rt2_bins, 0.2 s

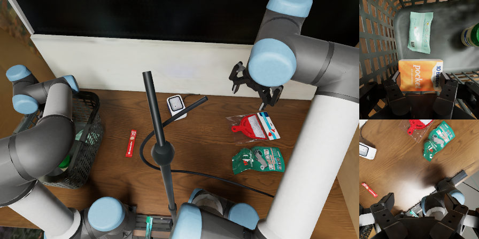R 276 -203 576, 0 0 -100, -66 -75 0, 85. L 427 597 199, -2 -8 -100, -98 19 0, 62. Camera -145 -12 1081, 55 2 -83, 5 -100 1

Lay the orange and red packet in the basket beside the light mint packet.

0 128 128 128 128 128 128 0 128 128 92 128 128 128 190
